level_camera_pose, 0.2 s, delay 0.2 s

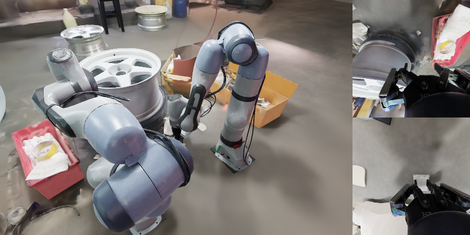R 21 909 755, 8 100 -6, -60 0 -80, 37. L -425 547 666, -23 90 37, -85 0 -53, 88. Camera 922, 0 67 74, 100 0 0
R505727439508600494440500420037 L394637416477590537415500447088

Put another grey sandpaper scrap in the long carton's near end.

R510716453509599493439500421000
